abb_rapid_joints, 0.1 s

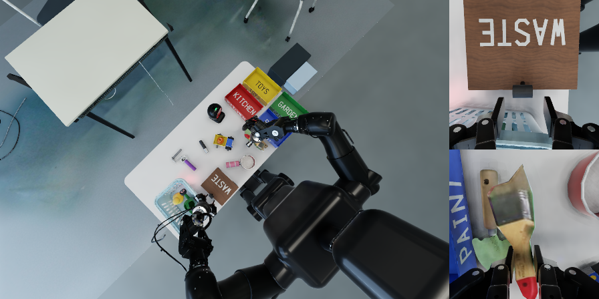R joints 93 -11 -41 69 -3 33 -32, 366 -166 79, -2 1 -100, 2 100 1, 26. L joints -119 36 72 -97 -73 -5 33, 308 261 166, 0 -26 -97, -100 -3 0, 47. Camera 385 66 1047, 7 -7 -100, -71 -71 0
T_ROB_R: MoveAbsJ [93.3,-10.5,-41.1,68.7,-3.3,33.2,-32.2], vmax, fine, tool0;
T_ROB_R: g_MoveTo 25.7;
T_ROB_L: MoveAbsJ [-118.7,36.0,71.7,-96.9,-72.9,-4.9,33.4], vmax, fine, tool0;
T_ROB_L: g_MoveTo 46.6;

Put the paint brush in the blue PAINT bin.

T_ROB_R: MoveAbsJ [97.6,-13.1,-47.2,72.9,-0.6,32.2,-28.3], vmax, fine, tool0;
T_ROB_R: g_MoveTo 0.0;
T_ROB_L: g_MoveTo 47.9;
